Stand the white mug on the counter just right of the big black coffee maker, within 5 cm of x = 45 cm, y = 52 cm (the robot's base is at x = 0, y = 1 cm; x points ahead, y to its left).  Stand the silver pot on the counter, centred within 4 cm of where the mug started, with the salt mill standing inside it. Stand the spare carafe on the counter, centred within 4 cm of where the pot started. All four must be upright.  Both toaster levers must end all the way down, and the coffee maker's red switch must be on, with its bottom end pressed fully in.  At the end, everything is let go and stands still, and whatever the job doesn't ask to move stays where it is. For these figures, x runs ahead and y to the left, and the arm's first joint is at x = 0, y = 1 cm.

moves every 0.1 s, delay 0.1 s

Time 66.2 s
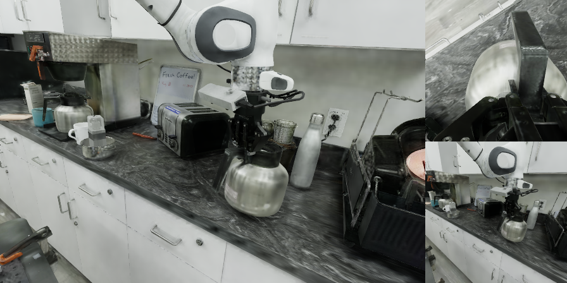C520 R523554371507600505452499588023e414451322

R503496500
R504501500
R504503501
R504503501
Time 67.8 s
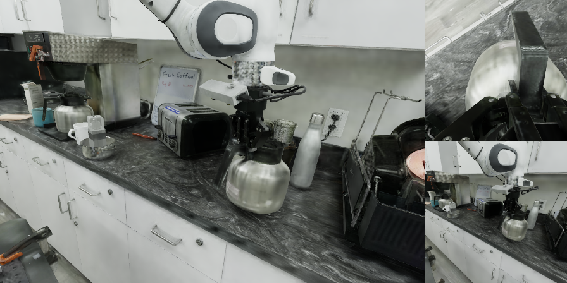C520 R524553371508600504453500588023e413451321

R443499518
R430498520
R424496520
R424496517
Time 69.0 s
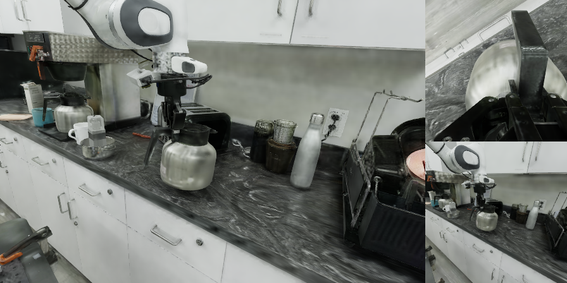C520 R468552393505600502453501588023e393445305

R434499515503500497490
R435499514503500497490
R435501514502500497490
R436502514502500497490
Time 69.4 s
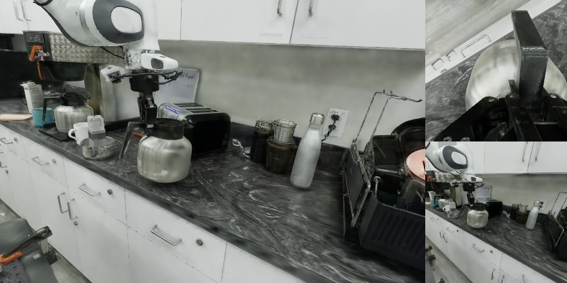C520 R451552399505600502453501588023e389445302

R437506514502500498490
R438509514503500498490
R456519508503500498490
R473528503503501499490
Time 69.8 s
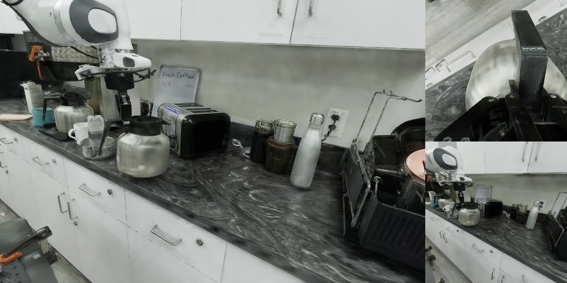C520 R433554405507600501452502588023e386445301

R489528498503501500490
R498526496
R500518498
R500511499
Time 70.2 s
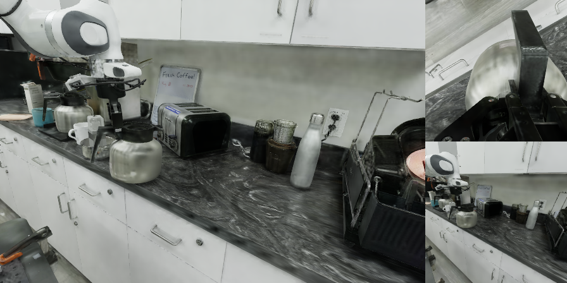C520 R431561405507600502452502588023e386445302

R500507499
R500507497
R500507497502501500540
R500507497502501500540
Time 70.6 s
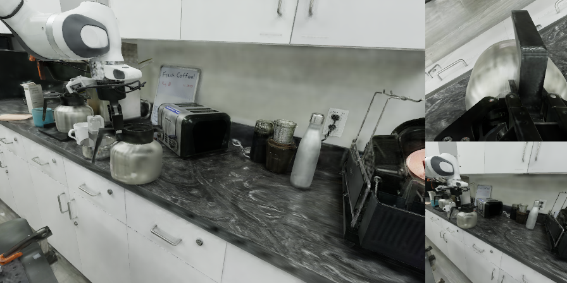C520 R431561405507600502452501588023e386445303

R500507497502501500540
R499508496501501500534
R498510493500501500525
R496510492500500501516
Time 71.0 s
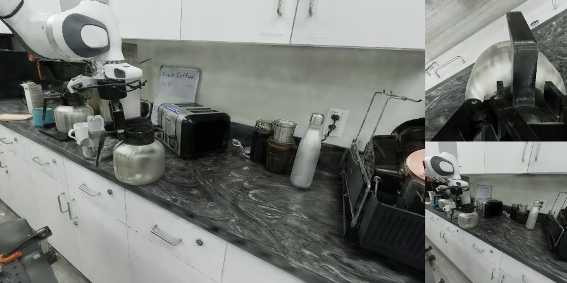C520 R432560406508600505452500588059e386445303

R496509494499500501507
R496505496
R497501499
hold
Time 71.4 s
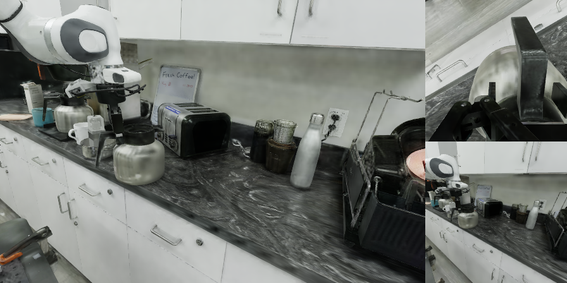C520 R431563404507600504453500588067e386445303

hold
hold
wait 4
R499483499
R498466498
